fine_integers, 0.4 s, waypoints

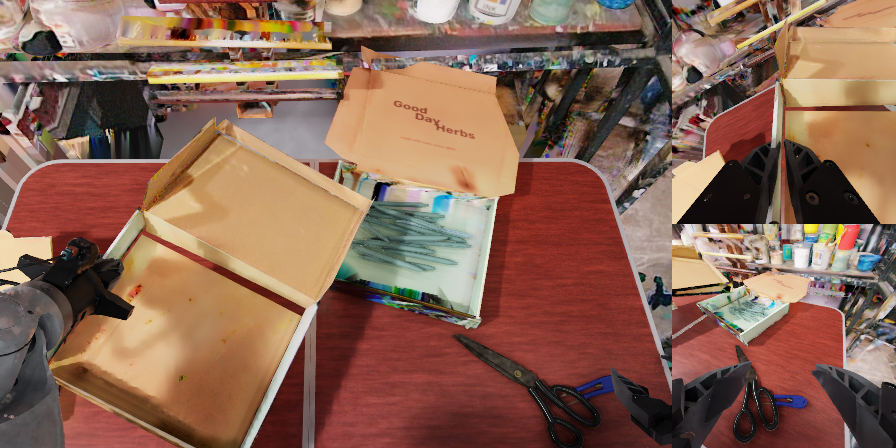R 250 -416 166, 75 29 -59, 35 -94 -1, 79. L 396 319 184, 69 -7 -72, -38 -88 -28, 4. Camera 103 -4 835, 48 0 -88, 0 -100 0
24986,-41592,16594,-26170,-4659,-13256,7880,39583,31916,18427,-27164,7093,-11279,383

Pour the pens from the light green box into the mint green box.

24986,-41592,16594,-26170,-4659,-13256,7880,36260,37212,10605,-29144,2319,-11028,0
